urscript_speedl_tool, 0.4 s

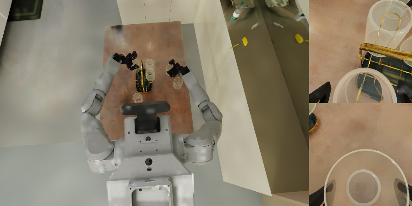R 139 1339 771, -49 70 52, 73 -1 69, 78. L -164 1253 785, 64 72 27, 38 0 -92, 89. Camera 1410, 0 95 32, 100 1 0

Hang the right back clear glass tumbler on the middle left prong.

speedl(in_tool([0.052, -0.044, -0.085, 0.03, 0.02, 0.04]), a=5) # right
rq_move(73) # right
speedl(in_tool([0.012, 0.007, -0.121, 0.00, 0.01, 0.00]), a=5) # left
rq_move(0) # left
